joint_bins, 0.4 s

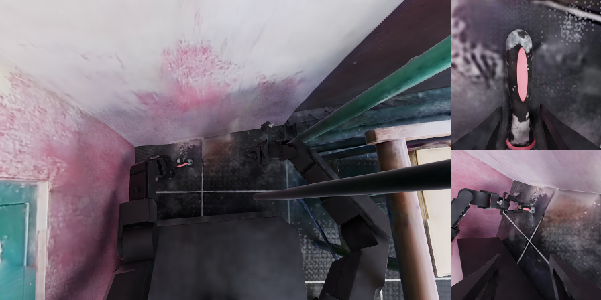R joints -33 40 55 -75 -97 15 52, 430 -150 246, 8 79 -60, 36 -59 -73, 56. L joints 26 -4 3 40 -70 -64 6, 418 169 22, 11 -36 -93, -97 -23 -2, 41. Camera 306 -11 1138, 15 -6 -99, -8 -100 4

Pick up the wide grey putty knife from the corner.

128 128 128 128 128 128 128 143 128 128 128 129 128 128 128 108
